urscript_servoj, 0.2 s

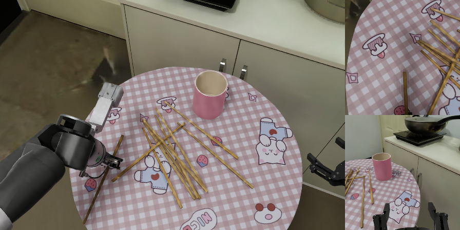R joints -39 8 33 -122 16 11 37, 366 -323 146, 94 25 -25, 26 -97 1, 70. L joints -69 37 91 -81 -100 55 24, 506 142 20, 24 -14 -96, -51 -86 0, 5. Camera 122 73 823, 51 -12 -85, -23 -97 0
servoj([-0.6785, 0.1450, 0.5728, -2.1321, 0.2773, 0.1878, 0.6506]) # right
rq_move(0) # right
servoj([-1.2080, 0.6514, 1.5817, -1.4062, -1.7506, 0.9542, 0.4223]) # left
rq_move(238) # left

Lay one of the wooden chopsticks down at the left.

servoj([-1.2267, 0.6404, 1.6285, -1.3908, -1.7535, 0.9286, 0.4042]) # left
rq_move(255) # left
